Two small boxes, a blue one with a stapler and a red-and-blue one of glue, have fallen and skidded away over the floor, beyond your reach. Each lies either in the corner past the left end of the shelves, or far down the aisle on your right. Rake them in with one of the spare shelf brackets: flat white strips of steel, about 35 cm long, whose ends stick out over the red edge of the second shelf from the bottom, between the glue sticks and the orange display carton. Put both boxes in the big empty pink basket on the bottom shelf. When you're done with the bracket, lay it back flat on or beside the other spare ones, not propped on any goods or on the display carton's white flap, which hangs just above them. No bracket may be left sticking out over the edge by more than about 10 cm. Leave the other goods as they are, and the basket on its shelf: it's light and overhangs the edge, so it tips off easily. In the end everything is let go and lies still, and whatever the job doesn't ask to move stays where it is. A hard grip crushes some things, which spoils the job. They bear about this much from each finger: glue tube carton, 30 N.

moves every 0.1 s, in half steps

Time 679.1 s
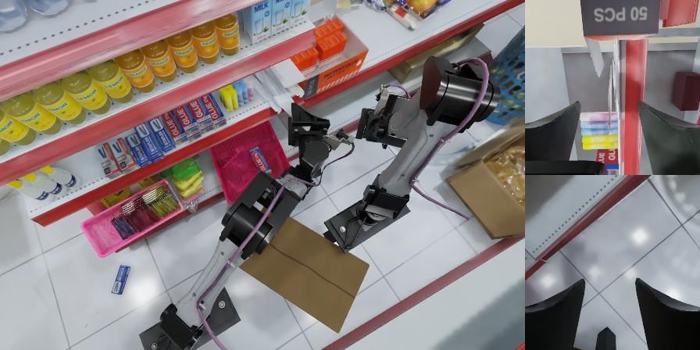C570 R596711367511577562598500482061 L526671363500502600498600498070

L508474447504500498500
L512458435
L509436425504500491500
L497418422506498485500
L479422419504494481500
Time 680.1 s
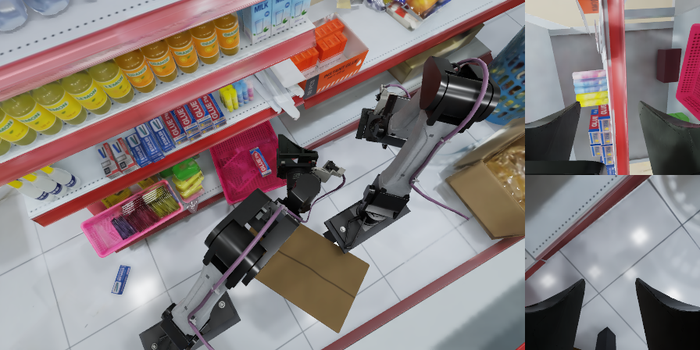C570 R596711367511577562598500482061 L517672338500512599499599488070

L448466476496492475500
L437478475493492475500
L421482469491492474500
L445476481496494475500
L449480481496494475500
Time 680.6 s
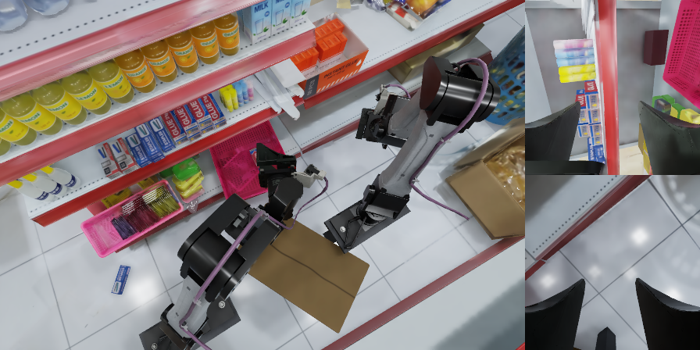C570 R596711367511577562598500482061 L502674331495522597508597479070

L445484478493496475500
L431490473490494476500
L448482483495494477500
L453482484496494475500
L446486479494496474500
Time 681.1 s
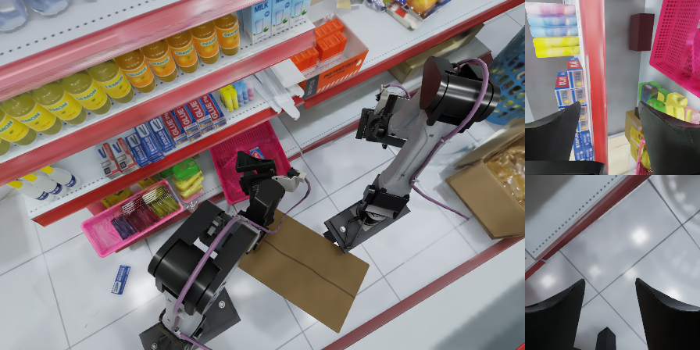C570 R596711367511577562598500482061 L489677326493532594517594469070

L431490473491494474500
L451486483496494478500
L456486483496496478500
L449492479495496477500
L432492472493492475500
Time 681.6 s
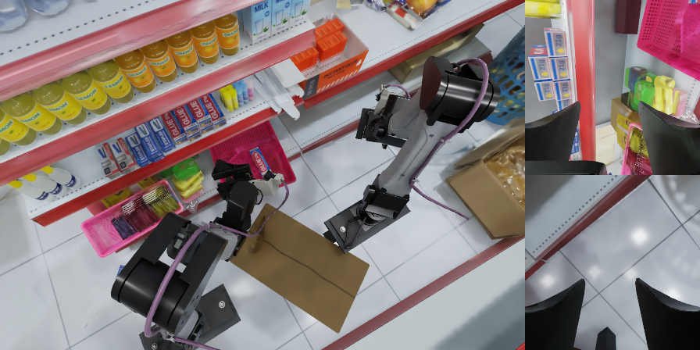C570 R596711367511577562598500482061 L476679321491541591526589463070

L456488483496494478500
L458488483496496478500
L452494478495496479500
L435496471493492478500
L458492480497496480500
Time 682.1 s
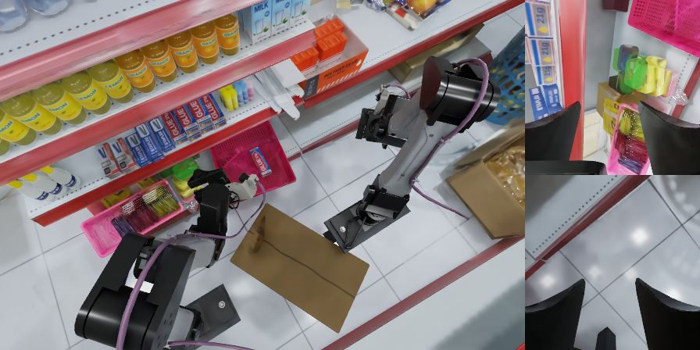C570 R596711367511577562598500482061 L460682314488550586539582458070

L461492480498496479500
L454496475495496479500
L439500469493494478500
L459492481498496482500
L465494480500498483500
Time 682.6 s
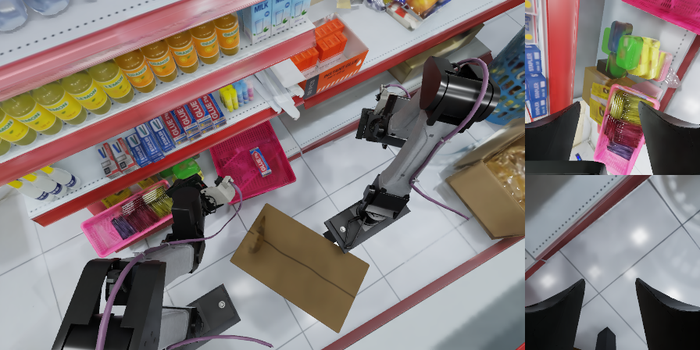C570 R596711367511577562598500482061 L448684308488557582550575455070

L458498473498496482500
L441502463495494482500
L462494478499498484500
L466494479500500486500
L461496472499500487500
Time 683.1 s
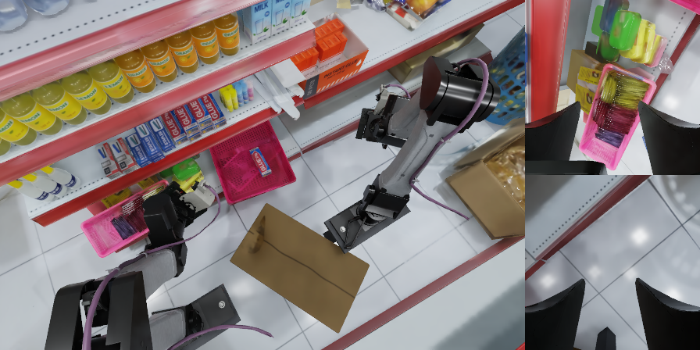C570 R596711367511577562598500482061 L436687300488563577561566456070

L443500462498496486500
L465494477500500490500
L467494477503502490500
L459494471503500490500
L443498462501496488500
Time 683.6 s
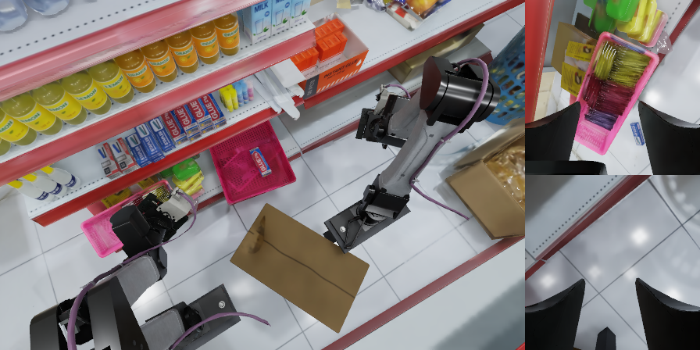C570 R596711367511577562598500482061 L424691291488568572571557459070

L465492477503502492500
L465490483505502493500
L456490479506500492500
L440492470504496491500
L455488488506500495500
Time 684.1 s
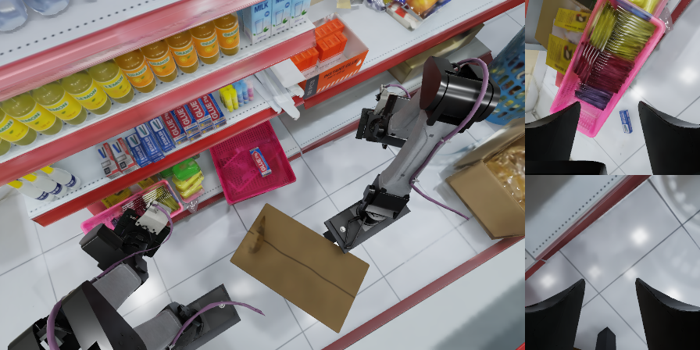C570 R596711367511577562598500482061 L414693281488571570579549464070

L455490488506502495500
L449494479505500493500
L435498467504496491500
L453492484507502497500
L452492485508502499500
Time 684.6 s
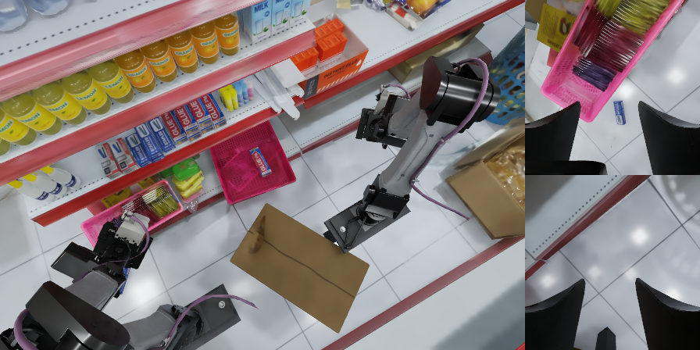C570 R596711367511577562598500482061 L405696273489573568585542469070

L447498477506500495500
L434504465506496492500
L448496480507500497500
L449498481508502499500
L446504476508500496500
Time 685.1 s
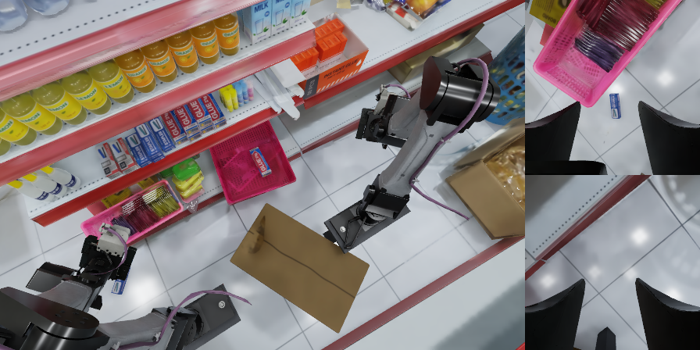C570 R596711367511577562598500482061 L395700264491573567591534475070

L434512465507496493500
L449502479507498497500
L448506480507500497500
L446516476507500493500
L434526465509496491500
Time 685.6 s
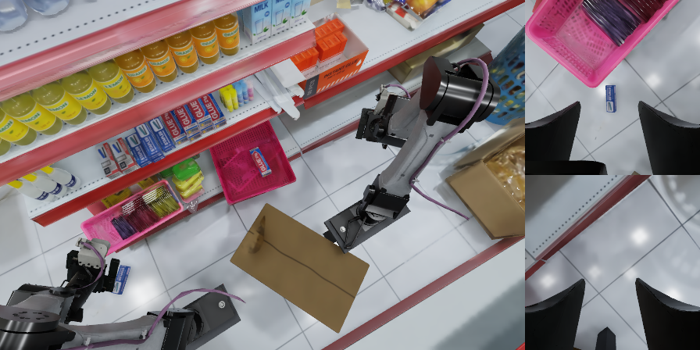C570 R596711367511577562598500482061 L385706256494574567595525481070

L449514479507498497500
L452518485508500499500
L450528484509498494500
L442542474507496490500
L457526482506498495500
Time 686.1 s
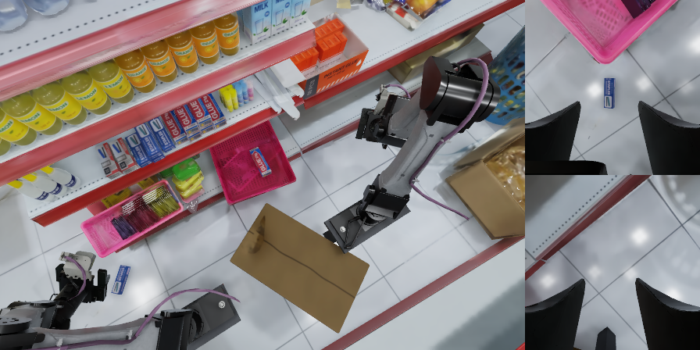C570 R596711367511577562598500482061 L376716249496573568597518486070

L458530487506498495500
L456538489507498493500
L450554484507496490500
L464536489506498495500
L466538493506498495500
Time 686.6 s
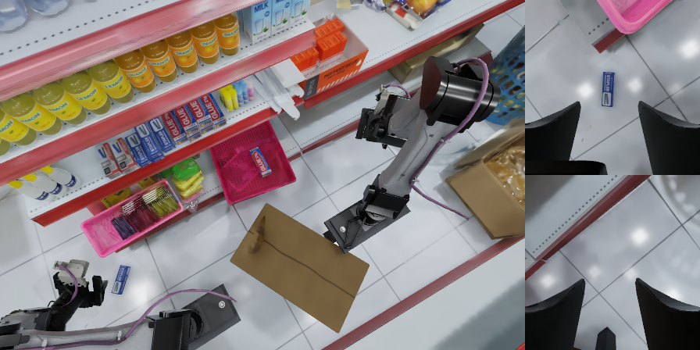C570 R596711367511577562598500482061 L370726246499573569599512489070

L463546493506498492500
L458562490506496492500
L473544493505498493500
L475544497505498493500
L470550498505498496500
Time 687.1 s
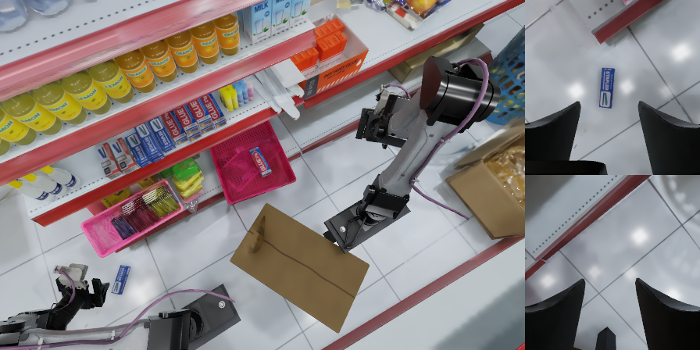C570 R596711367511577562598500482061 L365738243502572569600505492070

L465566495505496493500
L481548496505496493500
L481548499505498493500
L477548501503498495500
L476554500
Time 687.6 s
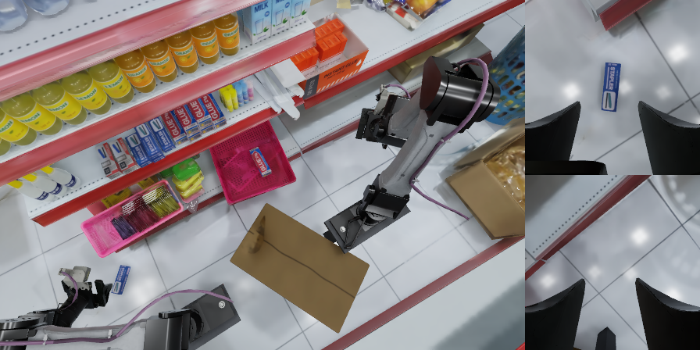C570 R596711367511577562598500482061 L360753242504572569600501493070

L487548501503496495500
L490528500503496495500
L487520501
L484516501
L487516501
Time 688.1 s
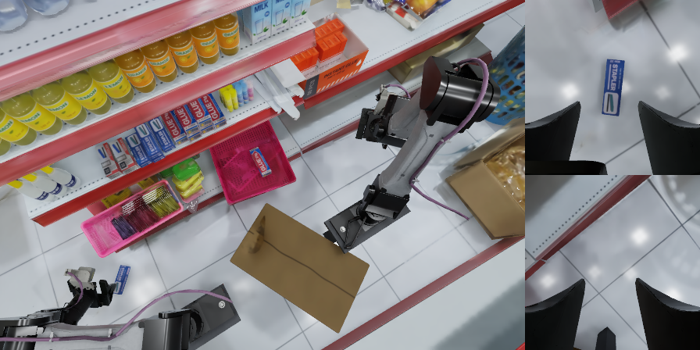C570 R596711367511577562598500482061 L359761242504572569600500493070

L493514503503496495500
L493512503502496494500
L492510501503496495500
L492510501
L492512501
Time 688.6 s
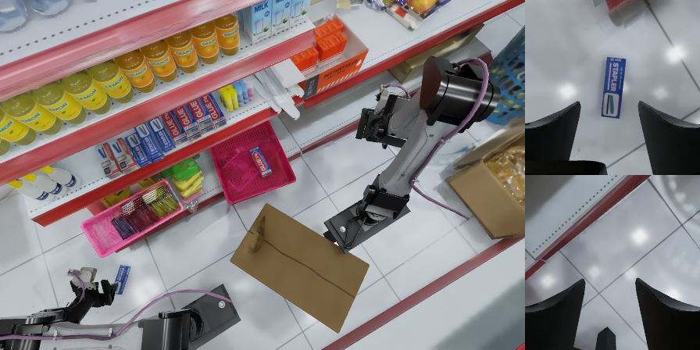C570 R596711367511577562598500482061 L359765242505572569600499494070

L493506503
L493498503
L493492503
L493492503
L493492503
L493492503
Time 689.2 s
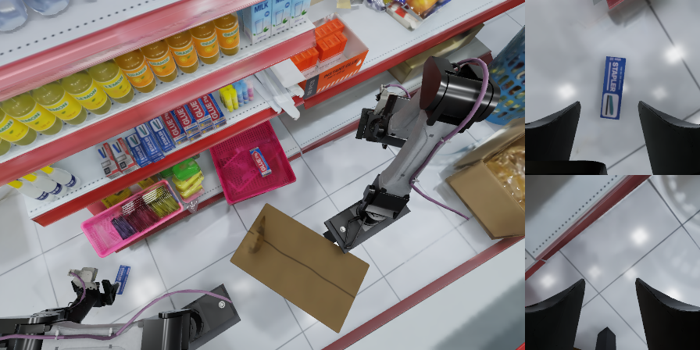C570 R596711367511577562598500482061 L359767242505572569600498494070

L493492503
L496494502
L496496502
L497498500
hold
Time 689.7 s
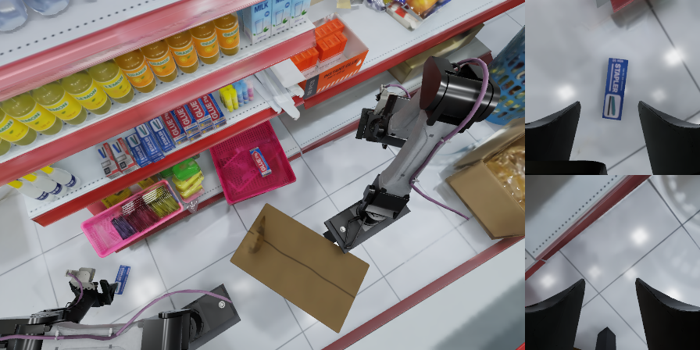C570 R596711367511577562598500482061 L358766242505571570600498495070

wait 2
L507514505
L513528506
L514550508
L511560508
L507558507
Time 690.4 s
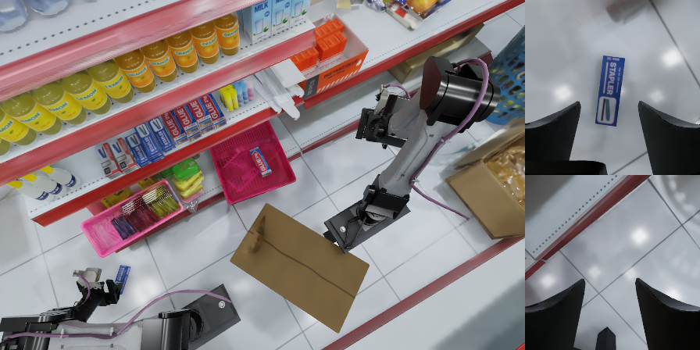C570 R596711367511577562598500482061 L360772242506571571600496496070

L503542507
L495532507
L493526507
L495524507
L501522506
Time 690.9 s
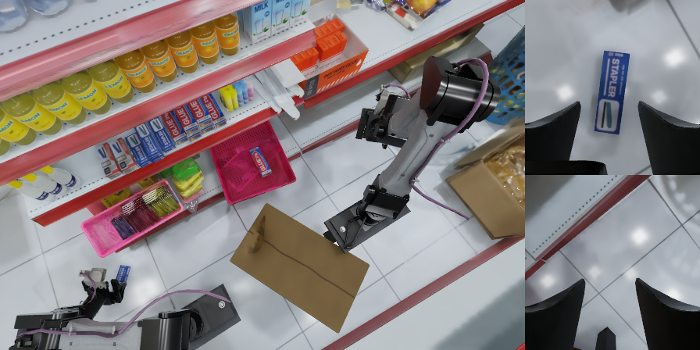C570 R596711367511577562598500482061 L359780242504571571600497496070

L503522507
L503520507
L503520507
L503518507
L504512508
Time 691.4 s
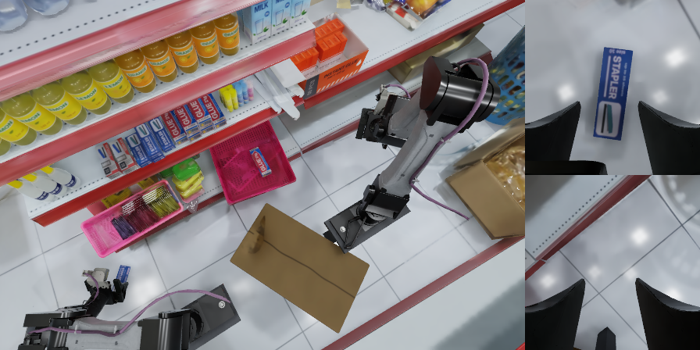C570 R596711367511577562598500482061 L359784242504571571600498496070

L505506506
L503502507
L503502507
L503502507
L501502506
L502502504
L502502504
L502502504
L502502504
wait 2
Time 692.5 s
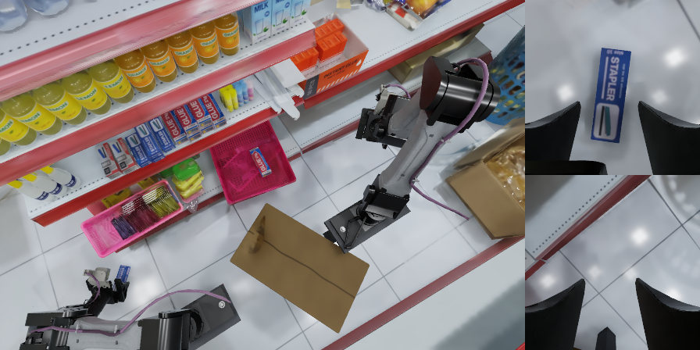C570 R596711367511577562598500482061 L360784242505571571600497496070

hold
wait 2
L498500499498498499494
L498500499498498499494
L498500499498500499488
L500500497500500500488
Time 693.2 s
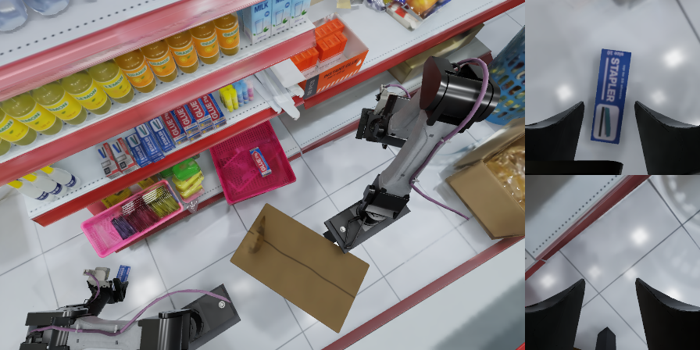C570 R596711367511577562598500482061 L360784243505571571600497497058

L498500499499500502488
L501500498500500500488
L504500498498500499488
L504500498498500499488
L504500498500500500488
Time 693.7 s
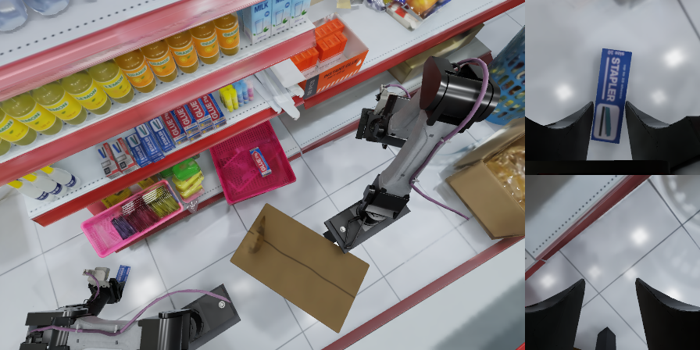C570 R596711367511577562598500482061 L360784242505571570600497496037

L504500498500500500488
L503500500500500500488
L503500500500500500488
L503500500500500500494
L503500500500500500494
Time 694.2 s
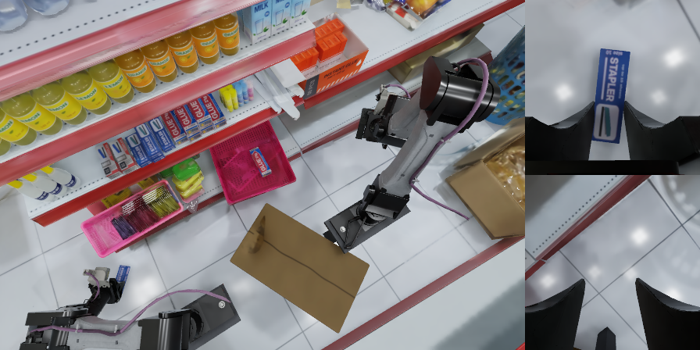C570 R596711367511577562598500482061 L360784242505571570600497496034

L487470498499500504494
L468442497500500507504
L465412497500500507500
L446380496501500513500
L448370490503500517500
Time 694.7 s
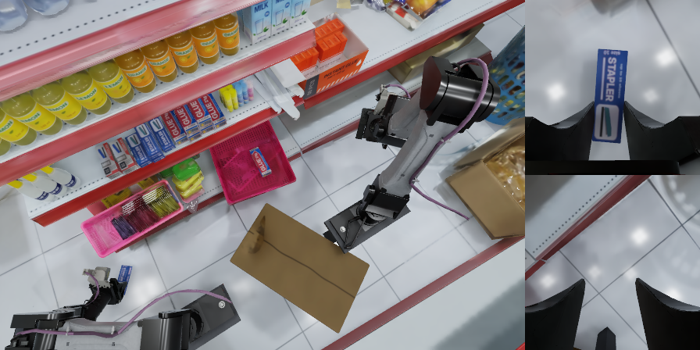C570 R596711367511577562598500482061 L364776242508571570600492496034

L462376485505498518500
L499406480508498513500
L528430474511496508500
L519450477511498508500
L519452484510498510500
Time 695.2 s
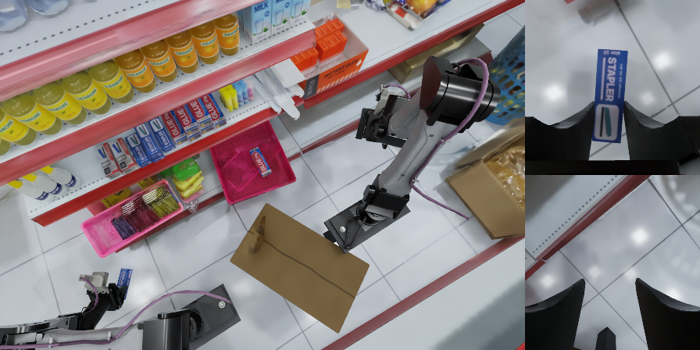C570 R596711367511577562598500482061 L374765239508569572600491498034

L517446490510500514500
L503446492510500514500
L508450496508500513500
L517452500507500515500
L512454501505500513500
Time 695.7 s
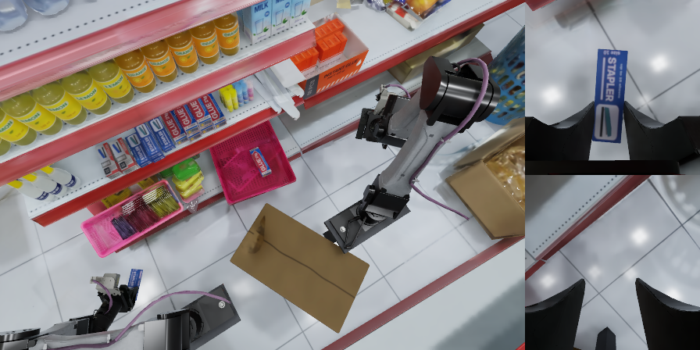C570 R596711367511577562598500482061 L384761239508568573600490498034

L515452506504500512500
L519448511502502514500
L530444516500502510500
L535446523499504509500
L542450530495506507500
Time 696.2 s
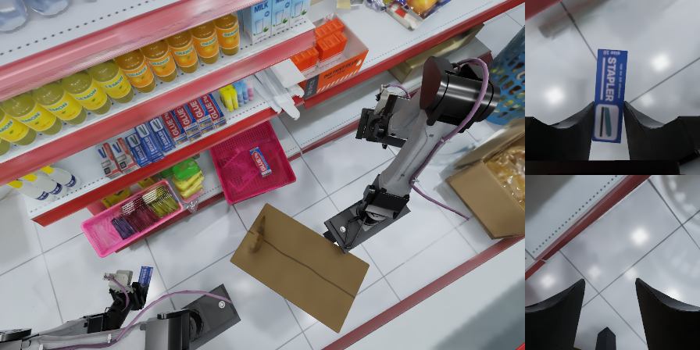C570 R596711367511577562598500482061 L397754242507569572600493496034

L544452531492506504500
L543452533492504501500
L543454533492502501500
L545456534493502500500
L549456537492502497500
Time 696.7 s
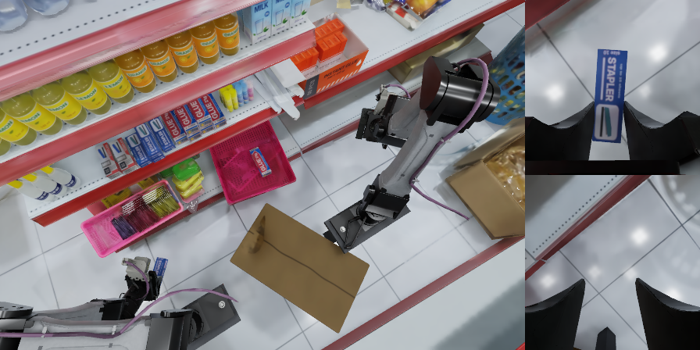C570 R596711367511577562598500482061 L410747248511573568599494490034

L551458539492502497500
L548458539492502497500
L550460540491500496500
L550460543491500496500
L552462544490498493500
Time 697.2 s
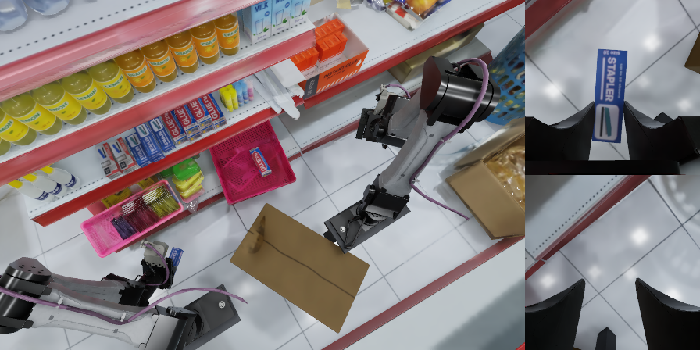C570 R596711367511577562598500482061 L425740257518577561598492482034

L554462545491496491500
L553464547492496494500
L553464547492494494500
L554466548492492494500
L555468551493490495500
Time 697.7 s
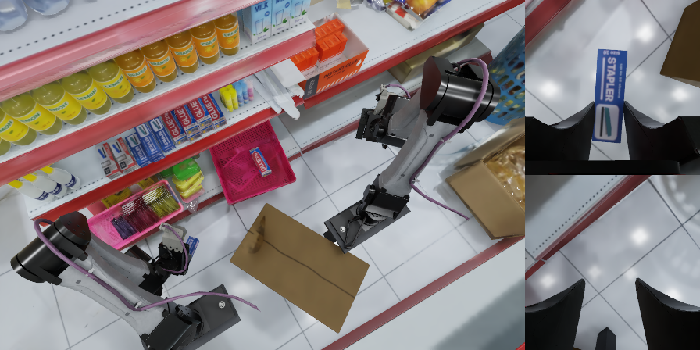C570 R596711367511577562598500482061 L439734266523580556597489476034

L551470553493490495500
L550472555495486497500
L547470562498484499500
L545472564500484500500
L544474566504482501500
